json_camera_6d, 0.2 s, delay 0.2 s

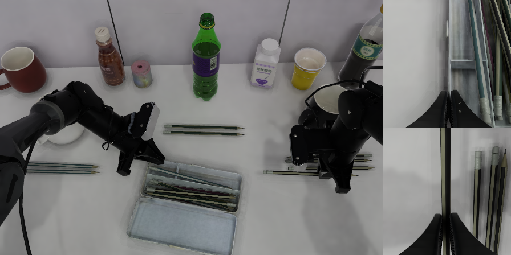R 266 90 720, 2 56 83, 5 -83 56, 6. L -72 67 774, 66 53 54, -20 81 -55, 2. Camera 713, -1 -55 -84
{"right": {"position": [0.266, 0.090, 0.720], "rotation": [-0.998, -0.033, 0.044, 0.052, -0.828, 0.558], "gripper": 0.006}, "left": {"position": [-0.072, 0.067, 0.774], "rotation": [0.725, -0.251, -0.641, -0.203, 0.811, -0.548], "gripper": 0.002}}

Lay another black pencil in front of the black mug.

{"right": {"position": [0.321, 0.081, 0.735], "rotation": [-1.000, -0.010, 0.005, 0.011, -0.833, 0.554], "gripper": 0.000}, "left": {"position": [-0.072, 0.067, 0.774], "rotation": [0.725, -0.251, -0.641, -0.203, 0.811, -0.548], "gripper": 0.000}}
